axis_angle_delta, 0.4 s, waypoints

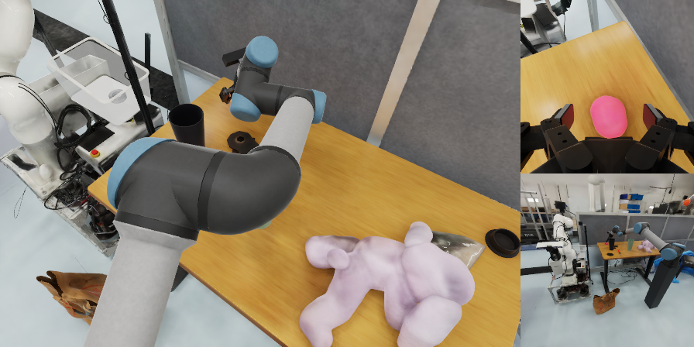R 814 529 62, 23 48 -85, 90 -43 0, 77. Camera 164 -8 760, 49 35 -80, 57 -82 -1

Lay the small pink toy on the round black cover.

position: 0.2 0.1 -0.3; rotation: -0.01 0.02 1.00 9.5; gripper: 7.7
